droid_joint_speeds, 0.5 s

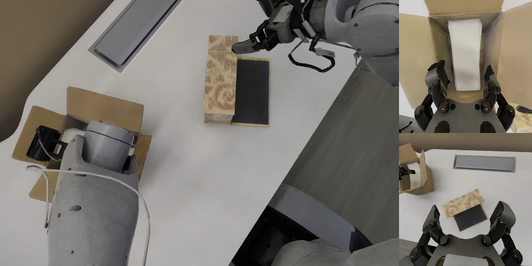R joints -83 -47 108 -129 -39 11 76, 443 -340 300, 77 14 -63, 13 -99 -6, 121. L joints -17 -98 54 -53 -92 43 -8, 597 66 133, 44 14 -89, 32 -95 1, 84. Camera 335 -21 771, 11 -17 -98, -81 -58 1

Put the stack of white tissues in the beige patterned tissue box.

[0.00, 0.00, 0.00, 0.00, 0.00, 0.00, 0.00, 0.00, 0.29, -0.08, 0.07, 0.29, 0.05, -0.08, 0.01, 0.15]
